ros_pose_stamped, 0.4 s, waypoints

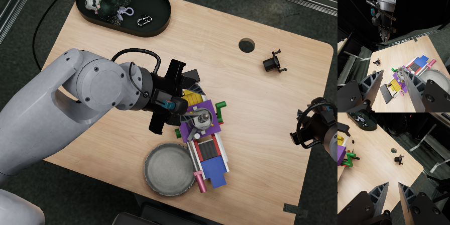R 421 -198 166, 56 28 -78, 68 -70 24, 20. L 322 43 258, 31 -66 -69, -91 2 -42, 43. Camera 93 23 937, 27 9 -96, 33 -95 0
right_pose: {position: {x: 0.4214, y: -0.1979, z: 0.1665}, orientation: {x: -0.859, y: -0.390, z: -0.332, w: 0.014}}
right_gripper: {position: 0.0205}
left_pose: {position: {x: 0.3219, y: 0.0435, z: 0.2582}, orientation: {x: 0.588, y: -0.706, z: 0.381, w: 0.100}}
left_gripper: {position: 0.0429}

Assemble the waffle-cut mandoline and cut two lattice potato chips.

right_pose: {position: {x: 0.5367, y: -0.1360, z: 0.0801}, orientation: {x: -0.890, y: -0.312, z: -0.302, w: -0.139}}
right_gripper: {position: 0.0197}
left_pose: {position: {x: 0.3389, y: 0.0397, z: 0.2534}, orientation: {x: 0.410, y: -0.787, z: 0.460, w: 0.029}}
left_gripper: {position: 0.0437}
